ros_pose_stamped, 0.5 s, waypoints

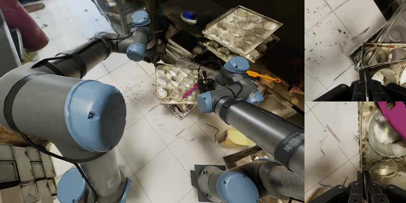R 428 -286 337, 2 9 -100, 100 5 2, 6. L 648 5 406, 14 -21 -97, 5 -98 21, 3. Camera 76 1 1005, 45 2 -89, 3 -100 -1
right_pose: {position: {x: 0.4279, y: -0.2860, z: 0.3370}, orientation: {x: -0.687, y: -0.725, z: -0.038, w: 0.023}}
right_gripper: {position: 0.0058}
left_pose: {position: {x: 0.6482, y: 0.0053, z: 0.4056}, orientation: {x: 0.992, y: 0.032, z: 0.066, w: 0.106}}
left_gripper: {position: 0.0031}

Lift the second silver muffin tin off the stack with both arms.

right_pose: {position: {x: 0.4865, y: -0.1556, z: 0.3340}, orientation: {x: -0.504, y: -0.862, z: -0.037, w: 0.039}}
right_gripper: {position: 0.0000}
left_pose: {position: {x: 0.5579, y: 0.2010, z: 0.4072}, orientation: {x: 0.959, y: 0.255, z: 0.091, w: 0.080}}
left_gripper: {position: 0.0003}
